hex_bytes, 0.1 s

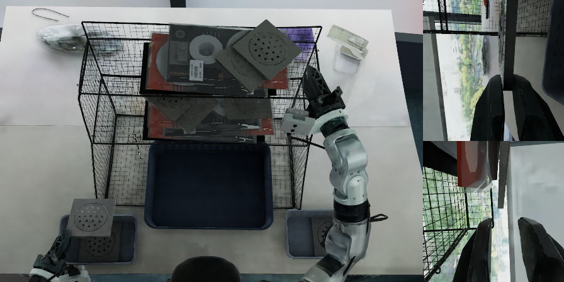R 191 732 450, -32 0 95, 5 -100 2, 25. L -318 1001 195, 26 30 92, -1 95 -31, 9. Camera 1147, 1 92 39, 100 -1 0

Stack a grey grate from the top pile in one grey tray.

8027FE827800800800AEF7E08A47D57757F17D5FFF
